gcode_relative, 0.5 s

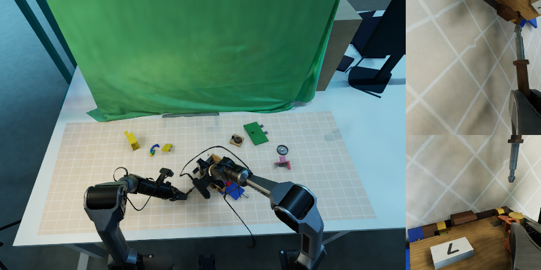R 324 33 77, 31 29 -91, 63 65 42, 6. L 254 123 42, -3 -81 -59, -50 -50 71, 8. Camera -112 33 1027, 56 0 -83, -2 -100 -2

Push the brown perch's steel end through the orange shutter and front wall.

T1 G91 G1 X-0.3 Y-0.2 Z-1.1 A0.0 B0.0 C0.0 S0.0
T2 G91 G1 X4.4 Y-3.6 Z0.3 A0.0 B0.0 C0.0 S0.0
